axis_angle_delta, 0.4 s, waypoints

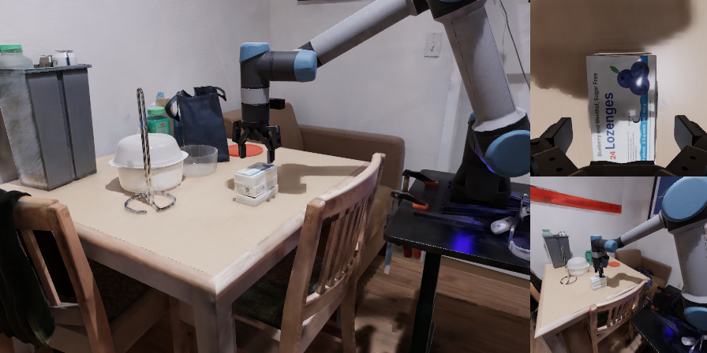R 562 292 116, -1 0 -100, -99 10 1, 85. Camera 45 1229 446, 44 -83 -34, -89 -46 0

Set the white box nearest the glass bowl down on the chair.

position: 0.1 0.1 -3.3; rotation: 0.16 -0.98 -0.13 0.3; gripper: 8.5
